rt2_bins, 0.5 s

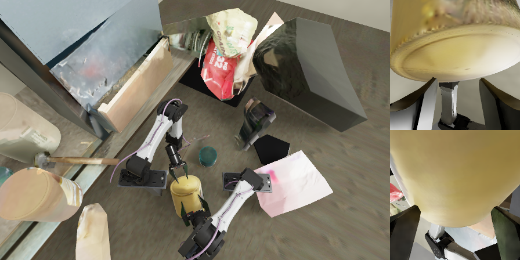R -62 19 195, 78 37 -51, -43 90 -1, 87. L 51 73 189, -77 -37 -51, 41 -91 4, 51. Camera -189 -18 1234, 46 3 -89, 4 -100 -1

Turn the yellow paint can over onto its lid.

0 130 132 129 126 133 130 0 100 127 129 127 143 115 111
